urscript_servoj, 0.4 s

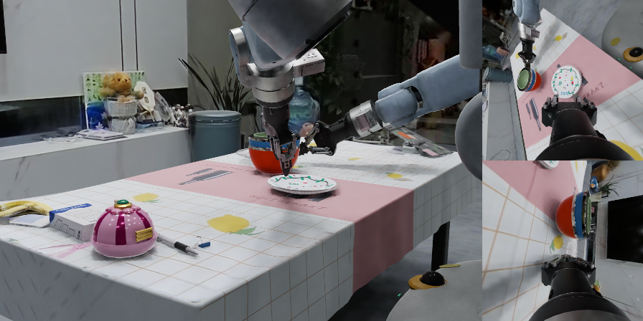R joints -48 42 -9 81 -40 -3 0, 595 -295 23, 86 25 -45, 44 13 89, 2. L joints 23 -46 32 -105 24 8 49, 426 7 66, 24 -54 -81, -71 47 -53, 46. Camera -150 925 281, 58 -79 -19, -81 -59 0
servoj([-0.8387, 0.7283, -0.1554, 1.4109, -0.7024, -0.0457, 0.0059]) # right
rq_move(249) # right
servoj([0.3934, -0.8086, 0.5634, -1.8317, 0.4142, 0.1431, 0.8599]) # left
rq_move(141) # left

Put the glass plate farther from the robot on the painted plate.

servoj([-0.8475, 0.6959, -0.1402, 1.4692, -0.6833, -0.0657, -0.0208]) # right
rq_move(255) # right
servoj([0.2753, -1.0144, 0.3762, -1.3119, 0.1096, -0.0060, 1.0334]) # left
rq_move(23) # left
